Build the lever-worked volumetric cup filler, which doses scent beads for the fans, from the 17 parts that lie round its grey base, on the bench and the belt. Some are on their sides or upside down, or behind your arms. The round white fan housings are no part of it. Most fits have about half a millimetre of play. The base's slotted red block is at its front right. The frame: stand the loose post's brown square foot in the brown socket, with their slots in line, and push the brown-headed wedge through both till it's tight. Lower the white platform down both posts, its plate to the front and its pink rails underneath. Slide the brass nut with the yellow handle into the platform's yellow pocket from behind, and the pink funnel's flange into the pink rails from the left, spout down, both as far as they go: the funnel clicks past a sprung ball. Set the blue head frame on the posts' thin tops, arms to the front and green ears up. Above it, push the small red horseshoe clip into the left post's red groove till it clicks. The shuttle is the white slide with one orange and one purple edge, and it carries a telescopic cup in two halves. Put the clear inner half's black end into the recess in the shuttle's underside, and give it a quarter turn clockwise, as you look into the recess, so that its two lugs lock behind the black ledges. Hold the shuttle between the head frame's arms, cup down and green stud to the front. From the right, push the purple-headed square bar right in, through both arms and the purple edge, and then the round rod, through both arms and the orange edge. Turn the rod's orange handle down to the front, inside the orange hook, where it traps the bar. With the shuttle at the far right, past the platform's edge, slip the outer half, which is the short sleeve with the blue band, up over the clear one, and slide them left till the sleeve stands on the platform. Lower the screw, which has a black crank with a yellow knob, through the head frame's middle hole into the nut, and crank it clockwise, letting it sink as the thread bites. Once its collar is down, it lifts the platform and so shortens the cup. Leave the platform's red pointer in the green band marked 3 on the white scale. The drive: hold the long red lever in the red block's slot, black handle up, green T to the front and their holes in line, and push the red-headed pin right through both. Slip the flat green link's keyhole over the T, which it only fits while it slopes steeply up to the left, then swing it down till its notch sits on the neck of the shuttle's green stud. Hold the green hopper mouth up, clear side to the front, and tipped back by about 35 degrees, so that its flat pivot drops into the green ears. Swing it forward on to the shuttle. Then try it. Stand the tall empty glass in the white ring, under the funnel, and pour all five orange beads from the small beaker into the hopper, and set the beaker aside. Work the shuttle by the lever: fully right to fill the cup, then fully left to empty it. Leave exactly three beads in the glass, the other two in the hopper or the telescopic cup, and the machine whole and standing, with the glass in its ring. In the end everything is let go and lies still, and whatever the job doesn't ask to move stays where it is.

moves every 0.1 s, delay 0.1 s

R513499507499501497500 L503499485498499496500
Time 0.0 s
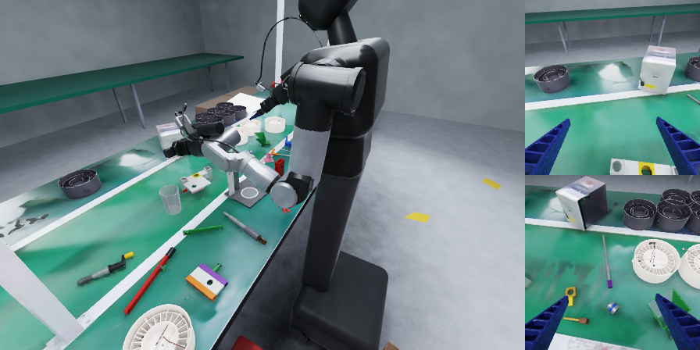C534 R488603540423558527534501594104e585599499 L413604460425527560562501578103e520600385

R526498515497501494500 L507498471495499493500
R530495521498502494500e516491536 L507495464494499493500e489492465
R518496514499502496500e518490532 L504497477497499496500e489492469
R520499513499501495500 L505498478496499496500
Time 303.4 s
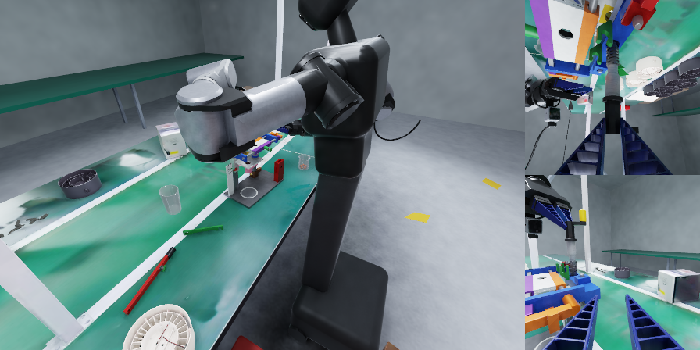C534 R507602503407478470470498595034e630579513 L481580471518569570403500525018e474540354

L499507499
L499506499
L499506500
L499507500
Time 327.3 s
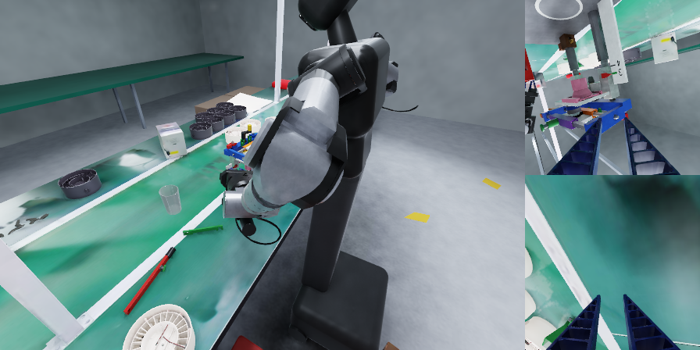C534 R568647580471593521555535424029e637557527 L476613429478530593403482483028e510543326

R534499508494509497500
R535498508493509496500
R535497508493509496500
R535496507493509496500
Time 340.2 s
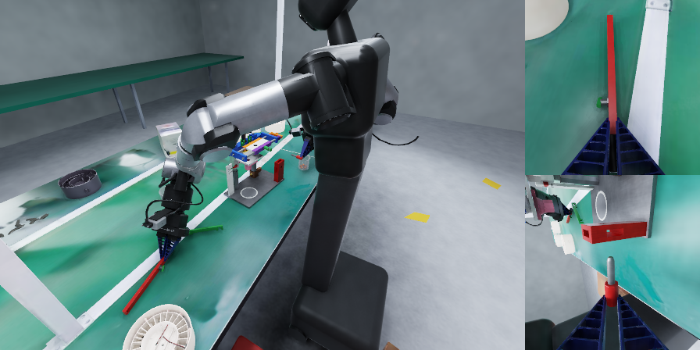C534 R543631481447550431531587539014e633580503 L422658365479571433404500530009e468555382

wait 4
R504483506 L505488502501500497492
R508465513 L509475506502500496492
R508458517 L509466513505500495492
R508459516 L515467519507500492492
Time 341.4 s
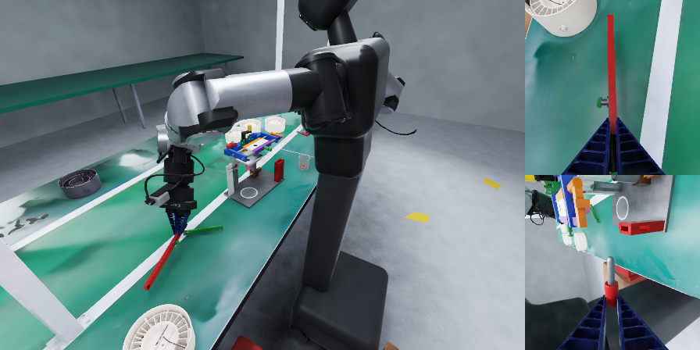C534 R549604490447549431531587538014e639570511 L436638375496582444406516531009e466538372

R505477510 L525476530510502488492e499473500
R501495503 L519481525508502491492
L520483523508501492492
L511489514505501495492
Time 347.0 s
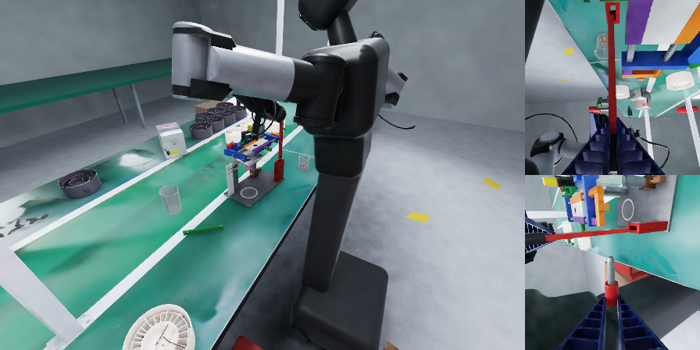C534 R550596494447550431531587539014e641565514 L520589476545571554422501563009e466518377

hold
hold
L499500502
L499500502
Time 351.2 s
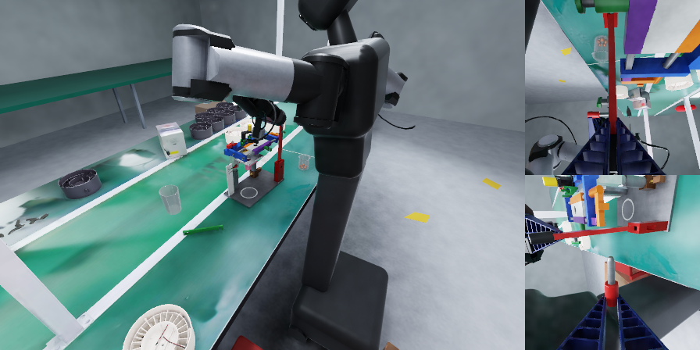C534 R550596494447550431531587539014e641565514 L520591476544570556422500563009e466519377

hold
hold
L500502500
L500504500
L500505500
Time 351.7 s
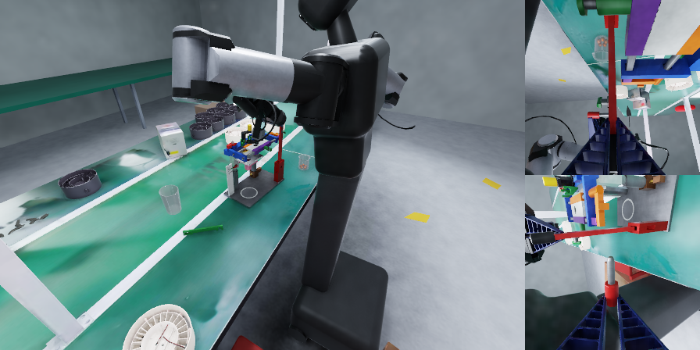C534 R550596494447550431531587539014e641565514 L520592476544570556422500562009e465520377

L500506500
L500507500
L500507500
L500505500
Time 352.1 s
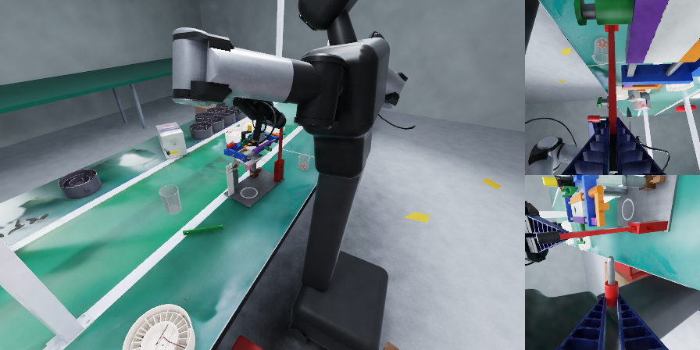C534 R550596494447550431531587539014e641565514 L520594476544570556422499563009e465521378

L500506500
L500508500
L500507500
L500506500
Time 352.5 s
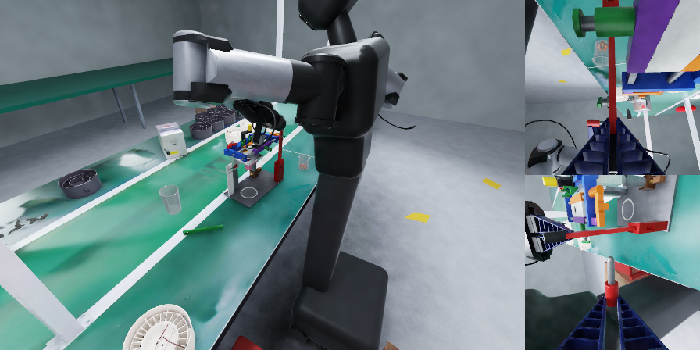C534 R550596494447550431531587539014e641565514 L520597476544570556422500563009e465522378

L500507500
L499506500
L499506500
L500507500
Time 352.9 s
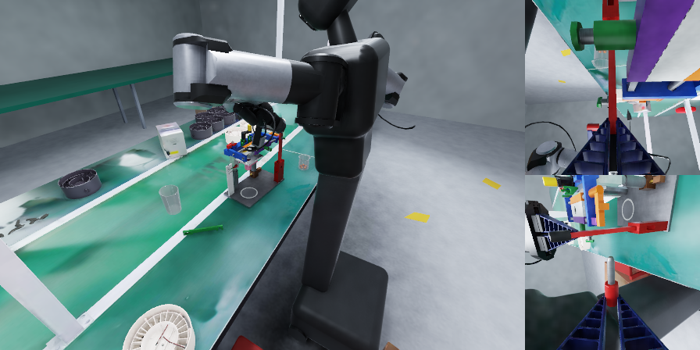C534 R550596494447550431531587539014e641565514 L520599476544570556422500562009e465523379

L500506500
L500505500
L500503500
hold
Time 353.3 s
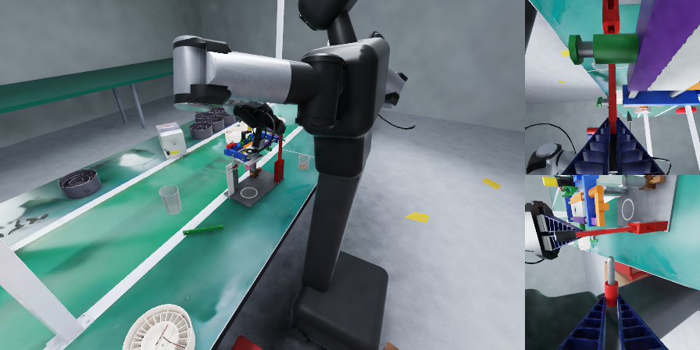C534 R550596494447550431531587539014e641566513 L520601476544570556422500563009e464524380

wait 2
R497511491
R493522482
R493523479
R493523479
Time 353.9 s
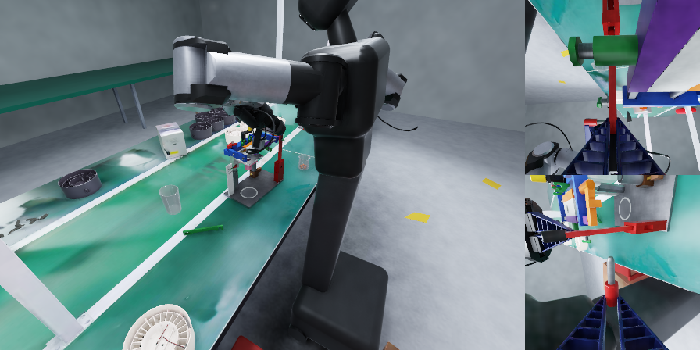C534 R548604488447550432531586539014e640568511 L520601476544570556422500562009e464524380

R492524477
R492522478
R492522479
R492524479
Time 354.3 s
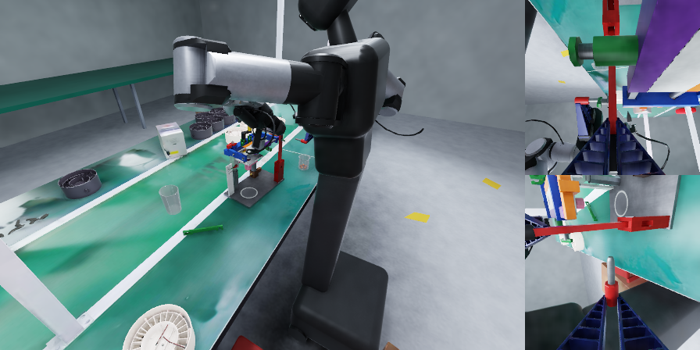C534 R545614480447550432531586540014e639573506 L520601476544570556422500562009e464524380

R493523480
R492523479
R491525478
R492521481e492513483
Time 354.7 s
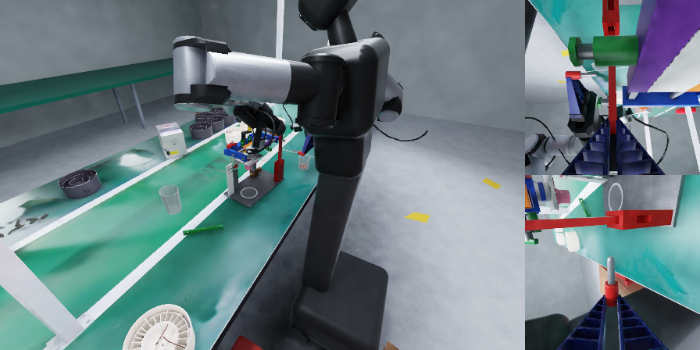C534 R543624473447550432531586540014e637577501 L520601476544570556422500562009e464524380

R492520483e491513484
R491520484
R492518486
R495509492
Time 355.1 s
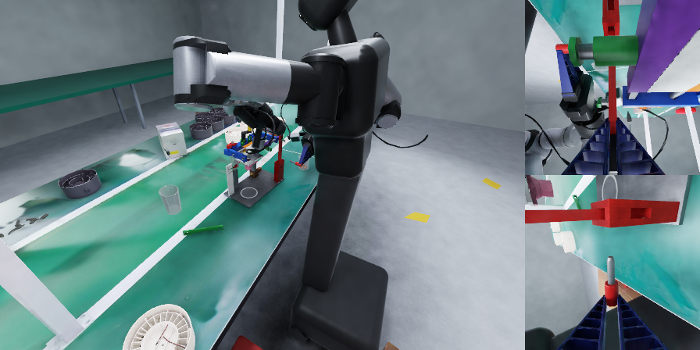C534 R540632466447550432531587539014e633582495 L520601476544570556422500562009e464524380

R494507495
R492509496
R492509496
R493507497
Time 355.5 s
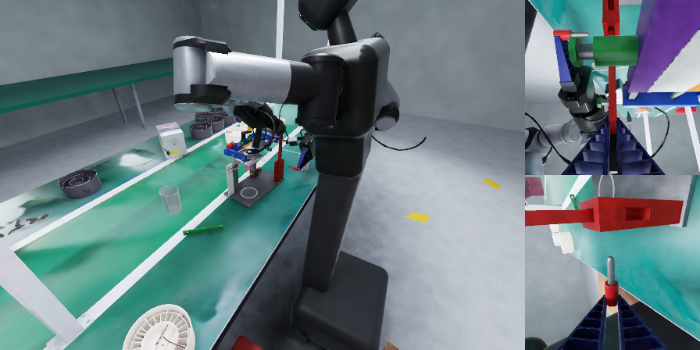C534 R537636463447550431531587539014e631584494 L520601476544570556422500562009e464524380

R493504499
R494503501
R494503501
R494503501
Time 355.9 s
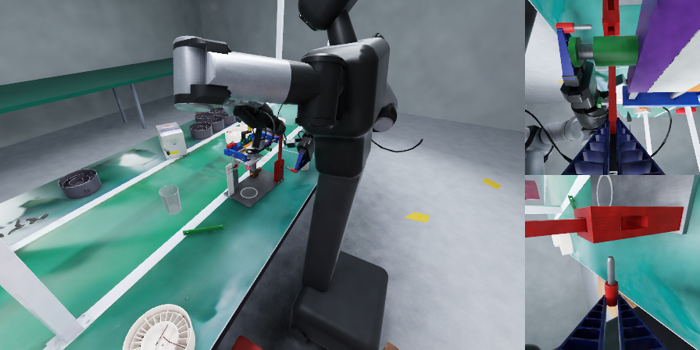C534 R535638463447550431531587539014e629586494 L520601476544570556422500562009e464524380

R493502501
R495502501
R497501500
hold
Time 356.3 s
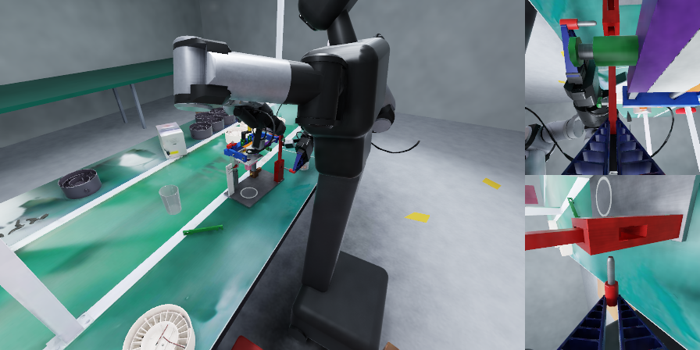C534 R533639464447550431531587539014e627587495 L520601476544570556422500562009e464524380

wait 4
L499500499500499500508
L498500498
L499500498
hold
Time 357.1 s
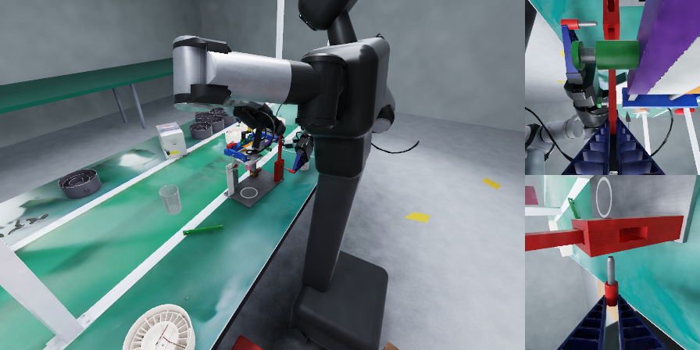C534 R533639464447550431531587539014e627587495 L520601476544570556421500562009e464524379

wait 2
R498500502
R496500503
R496500504501500501490
R496499504
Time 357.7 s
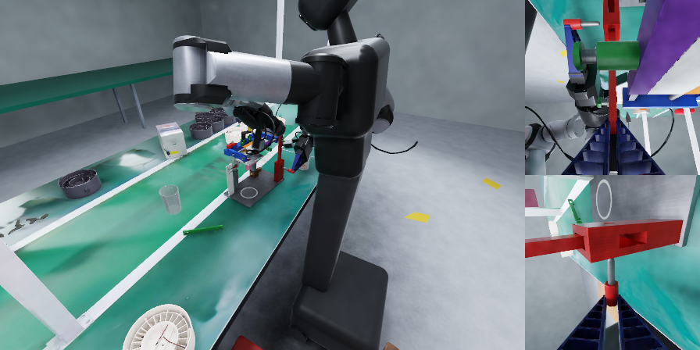C534 R532639464447550432531587539014e626588496 L520601475544570556421500562009e464524379

R495499505
R495500505
R496500504
R496500504
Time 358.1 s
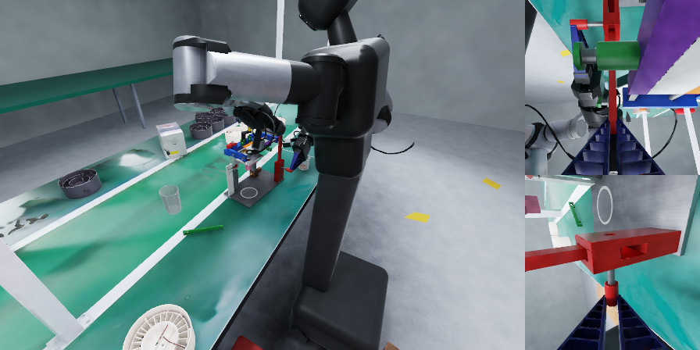C534 R530639466446550432530587540014e625588497 L520601475544570556421500562009e464524379

R495500504
R495500504
R496499505
R496498506501501501490
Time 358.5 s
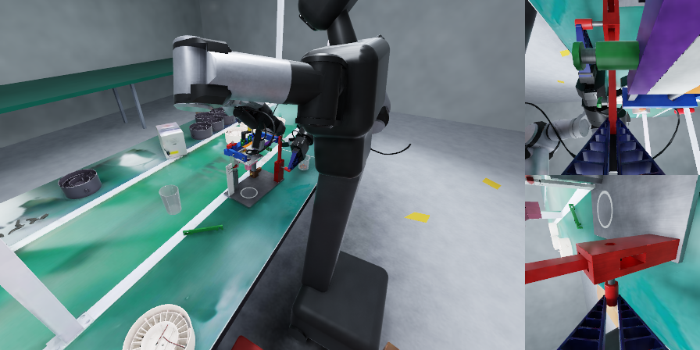C534 R528639467447550432530587540014e623589498 L520601475544570556421500562009e464524379

R496498507
R495498507
R500500500500500500490
R500500500
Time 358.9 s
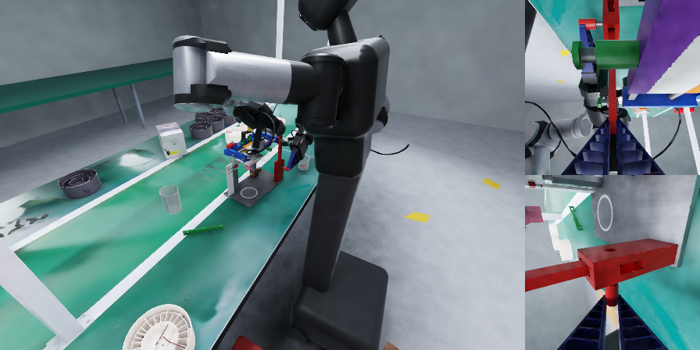C534 R527639468446550432530587540014e622590498 L520601475544570556421500562009e465524379

hold
hold
hold
hold
L500499500
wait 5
R499500501
R498500502
R496500503
R495500504
R496500503
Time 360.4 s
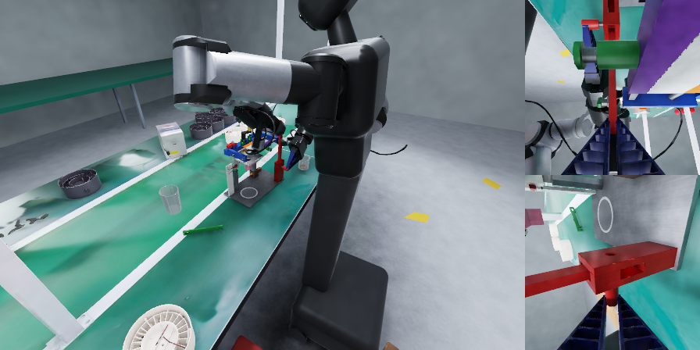C534 R526639469446550432530587540014e621590499 L520601475544570556421500562009e465524379

R497500502
R497500502
R497500503
R497500503
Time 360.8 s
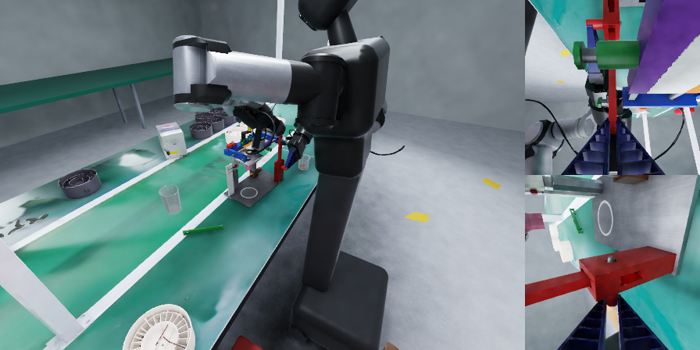C534 R525639470446550432530587540014e620590500 L520601475544570556421500562009e465524379

R498500502
R498500501
R498500501
R498500501
R498500501
R498500501
R499500501
R499500501
R498500501500500500514
R498500501500500500510
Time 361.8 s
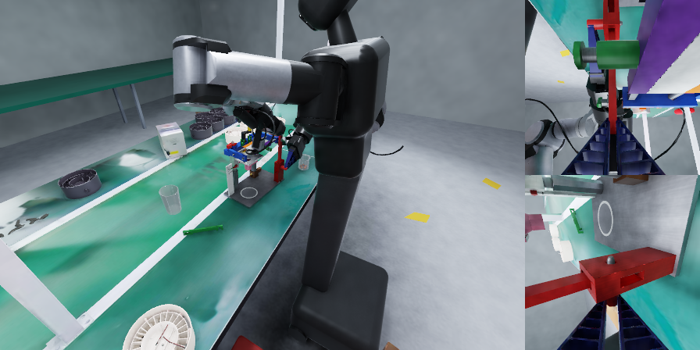C534 R525639470447550432530587540016e619591501 L520601475544570556421500562009e465524379

R499500501500501501507
hold
R502501499
hold
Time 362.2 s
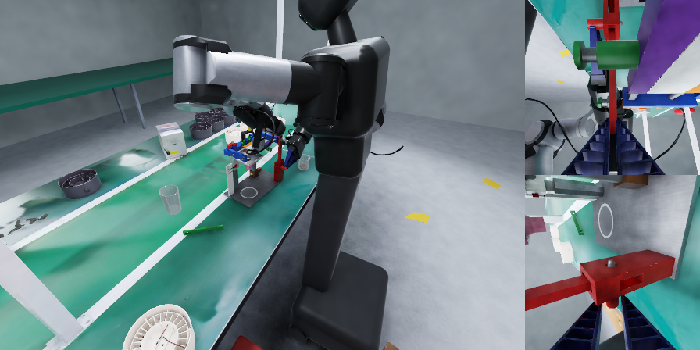C534 R524639471446550432530587540023e619590501 L520601475544570556421500562009e464523380

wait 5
R503497504 L503500505497499502500
R507493509 L506500510493499505500
R509494511 L508500510493501506500
R507495509 L506501508494501506500
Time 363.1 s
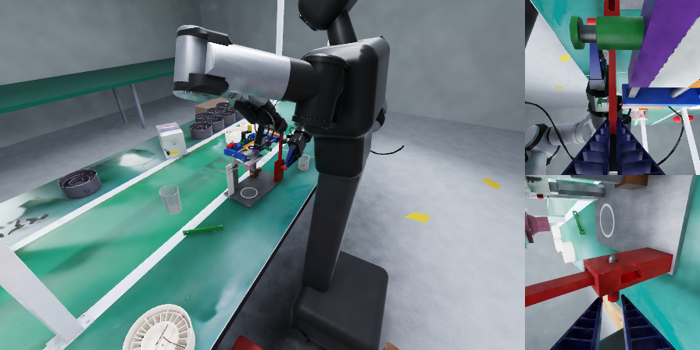C534 R526637473446549432530587539023e621590501 L521601478540575552420501560009e464519386

R506496507 L504501507496501505500
R504498505 L502501504498501503500e500501509
R503498504 L501501504498500502500e500503507
R504497504 L502501504497500502500
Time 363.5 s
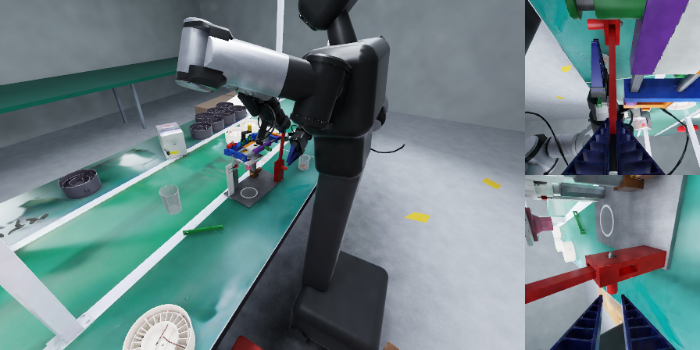C534 R528635475446549432530587539023e622588502 L523601480536580547421500561009e465517394

R504498505 L503501505497500502500
R504498505 L502501505497500502500
R504498504 L502501504498500503500
R504498503 L501501504
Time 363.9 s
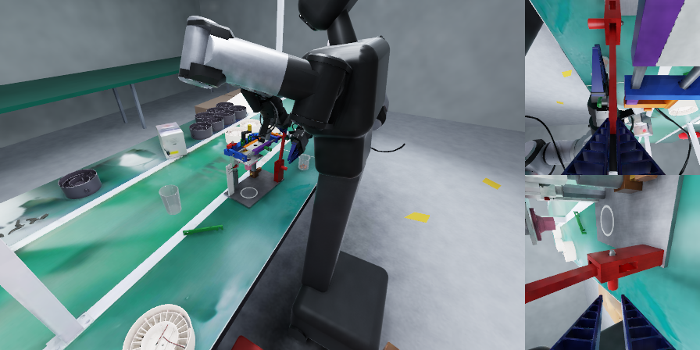C534 R529634477445549432530587539023e623588503 L524602481534583543420501561009e465516398

R502499502
hold
hold
hold
L499500500499500500514
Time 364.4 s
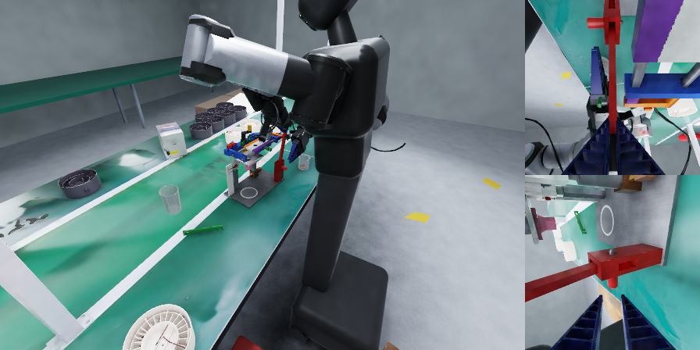C534 R530634477446549432530587539023e624587503 L525602482533584543420500561009e466515400

L499500500499500500510
hold
hold
hold
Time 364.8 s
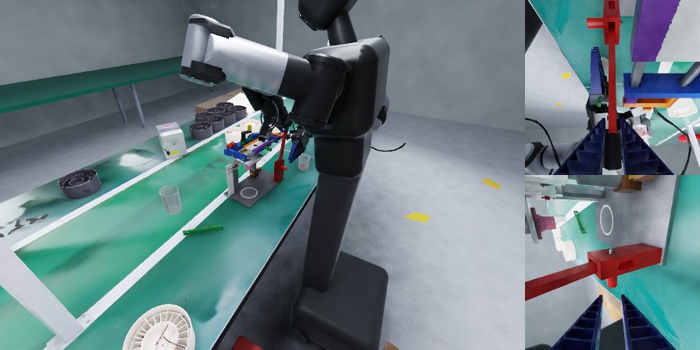C534 R530634477446549432530587539023e624587504 L525602482533584543420501561020e466515400

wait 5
L497490495
L493480490
L491476489
L491477489
L492477490
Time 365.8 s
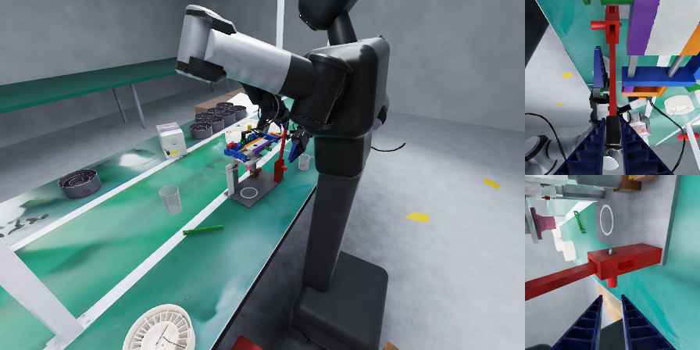C534 R530634477446549432530587539023e624587504 L522594478533584542420501561020e466511393

L493476492502500499500
L495476498504498498500
L496478502504497496500
L500479509506496493511
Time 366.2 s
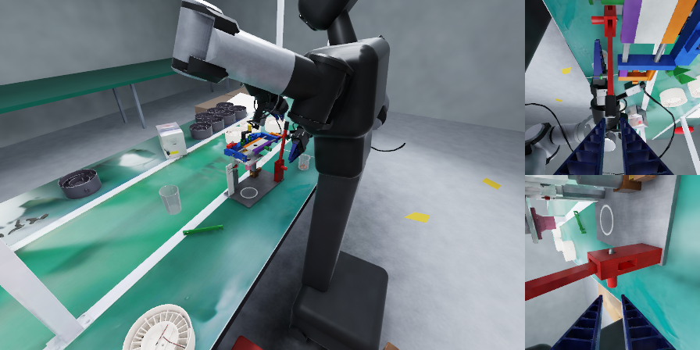C534 R530634477446549432530587539023e624587504 L519583476535582546420501559020e467509384

L500479515508494491511
L501480519509493489506
L500482523510492488500
L499484522511491488500
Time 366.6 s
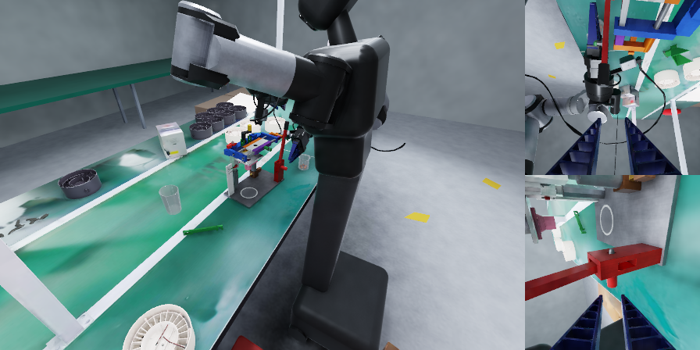C534 R530634477446549432530587539023e624587504 L520575484541569560415506552030e467512380

L498485520511490487500
L497487516509491486500
L495488514509491486500
L491488514509490486500
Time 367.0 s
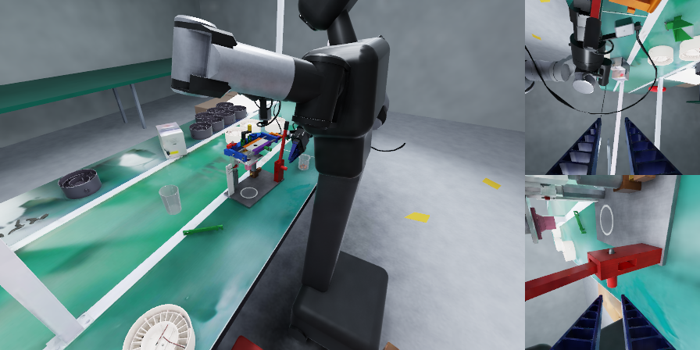C534 R530634477446549432530587539023e624587504 L518567493544549575410516541030e466517377

L490490511508490486500
L489489509509490486500
L488490506508490486500
L487490504508490485500
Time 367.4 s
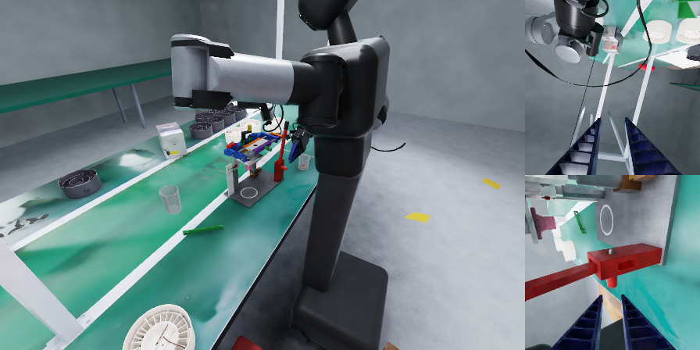C534 R530634477446549432530587539023e624587504 L514563497541533585410528532030e466524374

L486490503508490485500
L484491501507490485500
L484491500507491485500
L483492499508490485500
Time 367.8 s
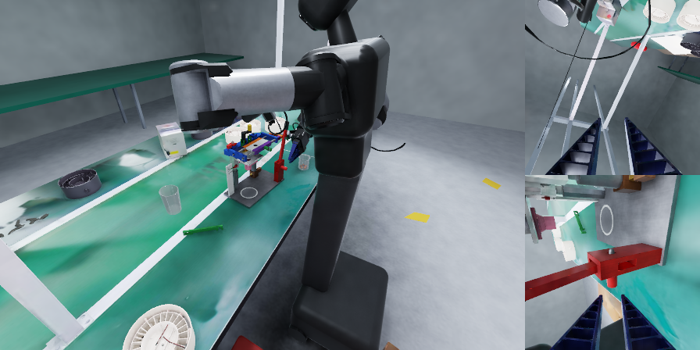C534 R530634477446549432530587539023e624587504 L508559498533515593413544523030e466534370

L481493497508490485500
L481494495507491485500
L479494494507490485500
L478495492508490485500
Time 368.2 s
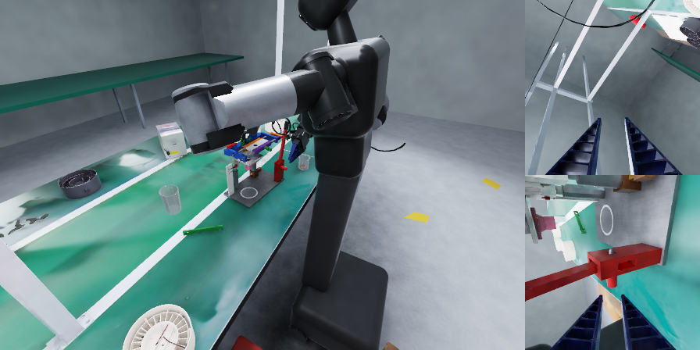C534 R530634477446549432530587539023e624587504 L499555497520498598422560517030e469543365

L479496490508491485500
L478498489507491485500
L477498488507491485500
L477499487508491485500
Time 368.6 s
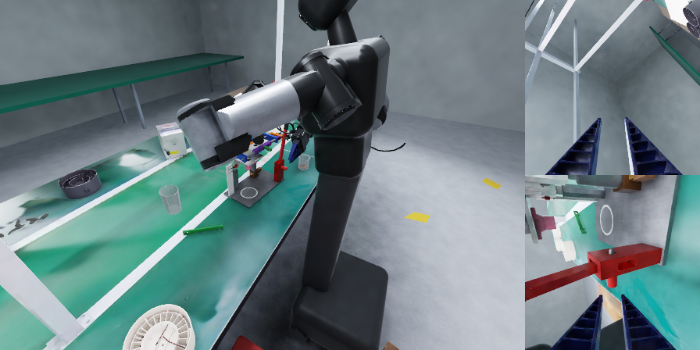C534 R530634477446549432530587539023e624587504 L490553493505484599435574515030e472550362

L476500486508490485500
L478502485507491486500
L482502486506493488500
L486501488505495491500
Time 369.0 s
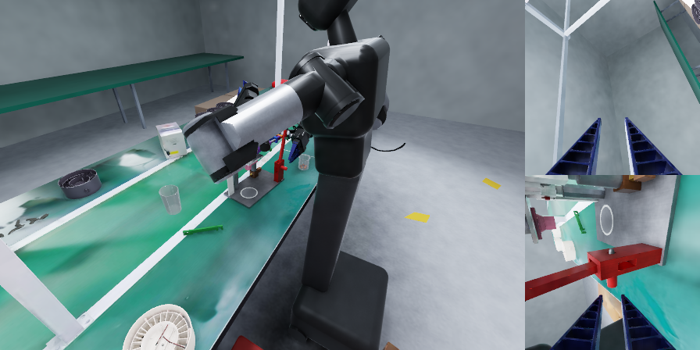C534 R530634477446549432530587539023e624587504 L481553487488474596449585516030e475555359

L493501494503497496500e506509496
L493502495503497497500e506509496
L492501493503497495500
L492502493502497495500
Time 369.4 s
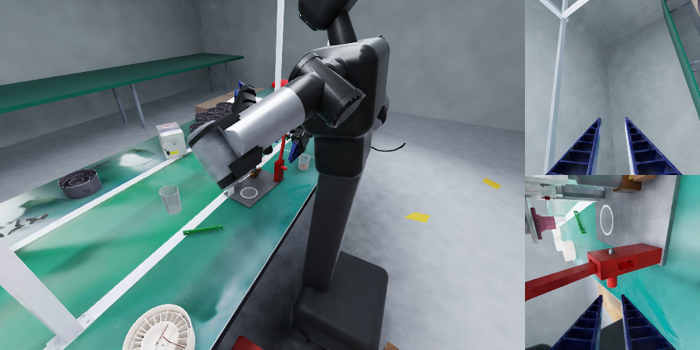C534 R530634477446549432530587539023e624587504 L476553484480470593456588519030e478558358

L494501494502498496500
L494501494503498496500
L494500494503497496500
L494501495502497496500
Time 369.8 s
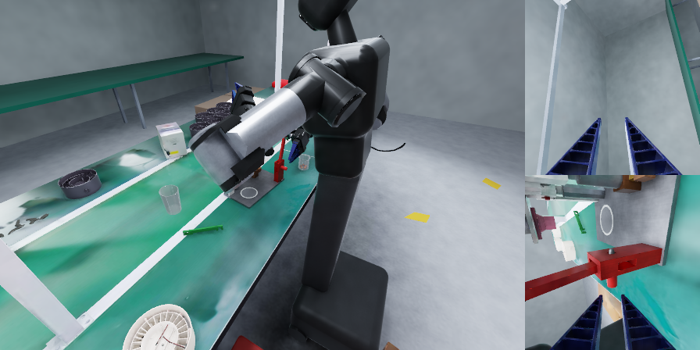C534 R530634477446549432530587539023e624587504 L474554482475468591460590520030e479559357

L496501496501499497500
L499500498
hold
hold
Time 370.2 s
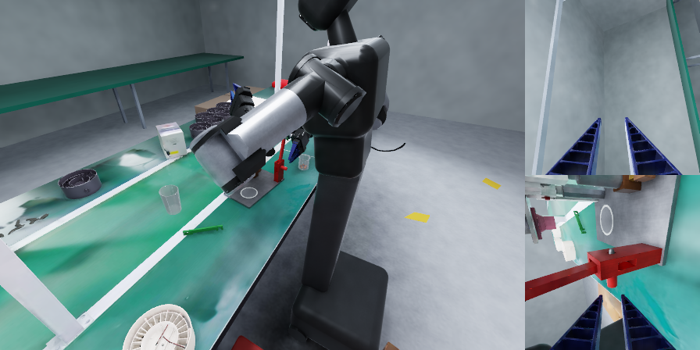C534 R530634477446549432530587539023e624587504 L473554481474468591462590521030e479560356

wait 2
L490503489504496494500
L480505480508492488500
L478508477510491486500
L479509476510491486500
L479511475509492486500
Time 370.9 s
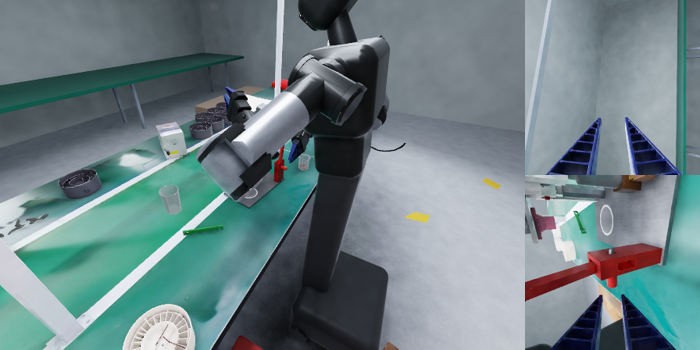C534 R530634477446549432530587539023e624587504 L465555473458463583475593529030e483564354

L480511475510492487500
L481513474510491487500
L482514473510492487500
L482516473511492487500
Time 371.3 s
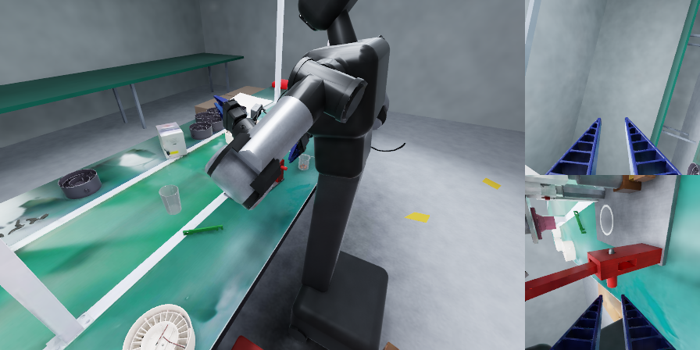C534 R530634477446549432530587539023e624587504 L457560462441462571490591540030e488569352

L483517473511492487500
L485518472510492487500
L486519472510492487500e518512495
L492512484506495493500e513509497
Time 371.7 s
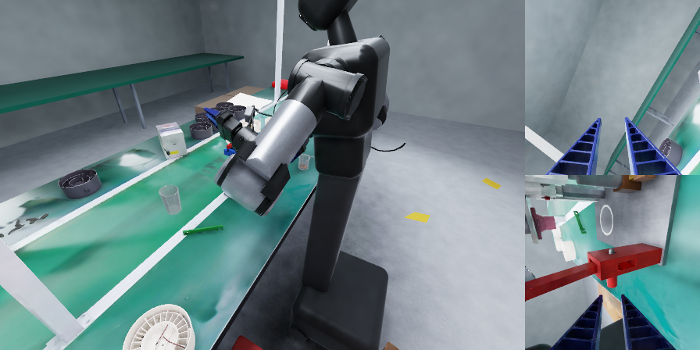C534 R530634477446549432530587539023e624587504 L449568449425465556504583556030e493573350

L492514483506494493500
L490519476510493489500
L493515483506495492500
L494515484506495493500
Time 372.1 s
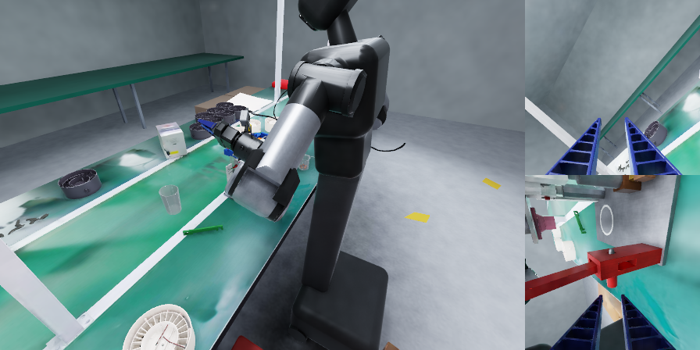C534 R530634477446549432530587539023e624587504 L446574442417469547508576564030e498576349

L492521478510493490500
L495516484506495493500
L496516484506495493500
L494523478510493489500
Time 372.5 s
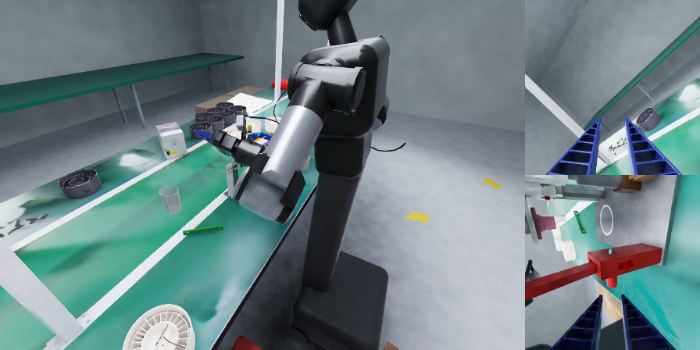C534 R530634477446549432530587539023e624587504 L443580436411474538511568572030e501578349

L496518484506495492500
L497518484506495493500
L497525479509493490500
L498520485506494493500
